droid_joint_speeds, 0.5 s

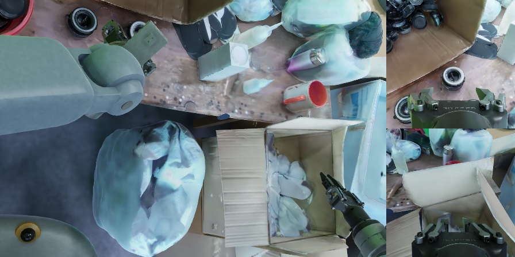R joints 9 -25 -73 106 87 -10 -4, 359 -607 157, 70 -8 -71, -11 -99 0, 25. L joints -22 -62 77 -94 -107 19 -34, 584 -54 104, 54 -38 -75, -57 -82 1, 81. Camera 255 240 858, 19 -51 -84, 8 -84 53

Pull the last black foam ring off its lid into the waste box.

done
